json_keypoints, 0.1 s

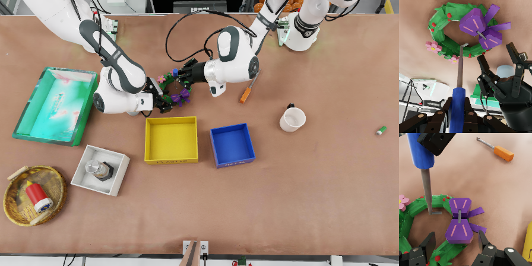R 357 -113 60, -40 62 -68, 85 53 -1, 66. L 314 -74 179, -28 -76 -58, 96 -25 -13, 20. Camera 860 33 1039, -32 -1 -95, 0 100 -1
{"right": {"points": [404.6, -187.4, 141.1, 320.9, -136.1, 59.9, 393.4, -90.5, 59.2]}, "left": {"points": [346.8, 17.9, 249.3, 333.0, -78.6, 176.6, 294.6, -68.7, 181.8]}}

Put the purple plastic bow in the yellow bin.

{"right": {"points": [400.9, -179.5, 135.3, 317.9, -125.4, 55.2, 391.2, -81.3, 54.7]}, "left": {"points": [350.7, 16.0, 238.1, 328.4, -77.9, 166.1, 308.9, -73.0, 168.6]}}
